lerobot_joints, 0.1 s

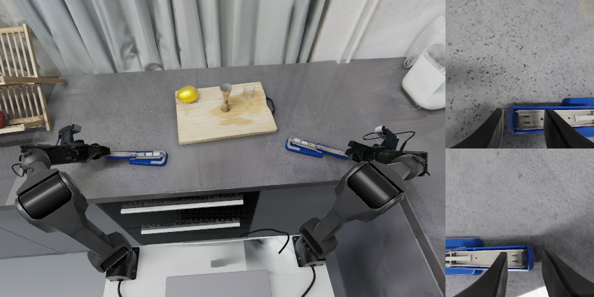R joints -63 90 -56 48 62 -54, 265 -486 41, 62 19 -76, -36 -79 -49, 31. L joints 39 93 -59 -51 63 65, 334 378 45, 52 -43 -74, -13 -90 43, 33. Camera -177 -13 781, 56 -3 -83, -7 -100 -1
{"right_j1.pos": -62.9, "right_j2.pos": 89.7, "right_j3.pos": -55.9, "right_j4.pos": 47.6, "right_j5.pos": 61.9, "right_j6.pos": -53.9, "right_grip.pos": 31, "left_j1.pos": 39.5, "left_j2.pos": 92.6, "left_j3.pos": -59.1, "left_j4.pos": -51.0, "left_j5.pos": 63.2, "left_j6.pos": 65.3, "left_grip.pos": 33}

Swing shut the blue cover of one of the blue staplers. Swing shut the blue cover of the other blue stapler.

{"right_j1.pos": -63.5, "right_j2.pos": 90.5, "right_j3.pos": -54.8, "right_j4.pos": 50.4, "right_j5.pos": 62.8, "right_j6.pos": -54.6, "right_grip.pos": 32, "left_j1.pos": 40.9, "left_j2.pos": 94.0, "left_j3.pos": -57.8, "left_j4.pos": -55.4, "left_j5.pos": 64.8, "left_j6.pos": 65.2, "left_grip.pos": 33}
